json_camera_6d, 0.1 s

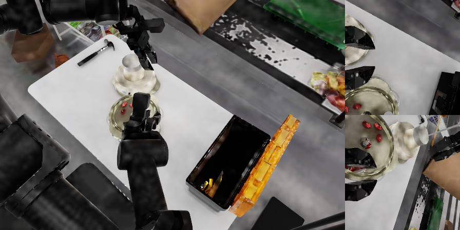R -79 -2 956, 18 -29 94, 97 21 -12, 24. L -88 -213 1034, 33 58 75, -29 81 -50, 36. Camera 1024, 0 -53 -85
{"right": {"position": [-0.079, -0.002, 0.956], "rotation": [0.156, -0.934, -0.323, 0.971, 0.205, -0.125], "gripper": 0.024}, "left": {"position": [-0.088, -0.213, 1.034], "rotation": [0.899, 0.047, -0.435, -0.286, 0.815, -0.504], "gripper": 0.036}}

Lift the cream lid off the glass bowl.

{"right": {"position": [-0.077, 0.001, 0.973], "rotation": [0.157, -0.936, -0.315, 0.970, 0.205, -0.127], "gripper": 0.024}, "left": {"position": [-0.088, -0.213, 1.034], "rotation": [0.899, 0.049, -0.435, -0.288, 0.814, -0.504], "gripper": 0.036}}
